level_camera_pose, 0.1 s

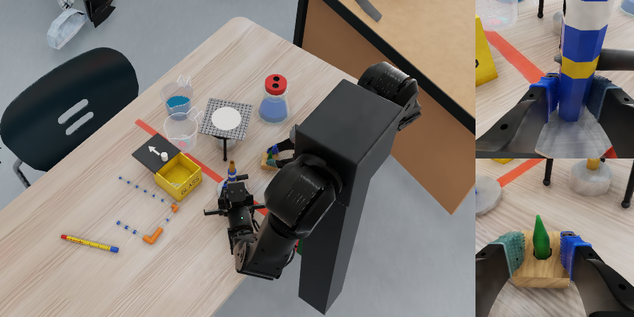R 98 1173 800, -94 33 8, 9 0 100, 29. L -8 1173 712, -14 20 97, 99 0 14, 22. Camera 1206, 1 83 56, 100 -1 0
R525793450406533508509500600029 L498793428486520597599500514022

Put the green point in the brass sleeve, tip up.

R525793450406533508509500600026 L499796426486524596599500514000
